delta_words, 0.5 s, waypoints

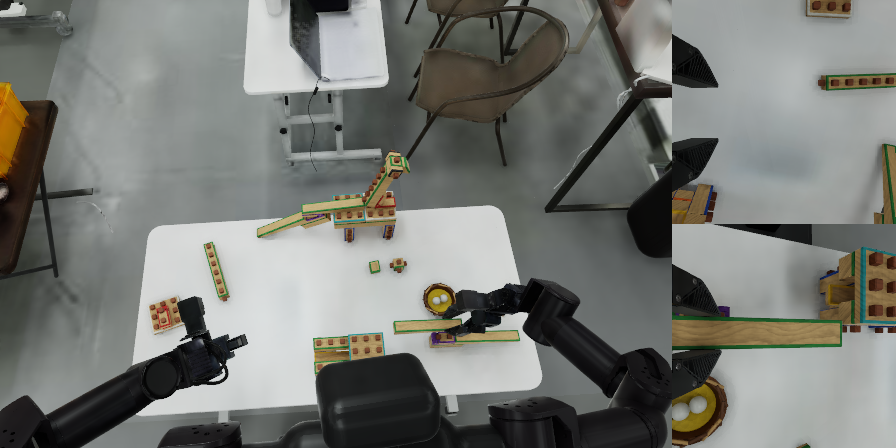R 295 1328 355, -49 87 -2, -6 -1 100, 31. L -279 1231 279, 8 94 34, 94 -18 29, 47. Camera 1464, -1 89 45, 100 1 0

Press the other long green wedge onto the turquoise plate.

R right 3 down 23 near 2 tipnear 1 cw 1 close 31 L left 3 up 1 away 2 ccw 1 open 1
